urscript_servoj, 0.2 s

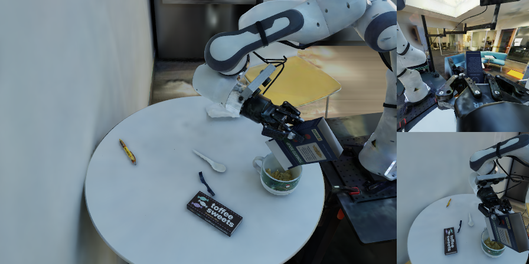R joints -9 25 1 -94 51 52 41, 438 148 246, -71 70 -10, 70 71 0, 44. Camera 847 787 922, -14 -71 -69, -98 18 1
servoj([-0.1502, 0.4417, 0.0208, -1.6439, 0.8836, 0.9015, 0.7172])
rq_move(127)

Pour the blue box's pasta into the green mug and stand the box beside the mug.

servoj([-0.1614, 0.4124, 0.0390, -1.6040, 0.8692, 0.8702, 0.6374])
rq_move(245)
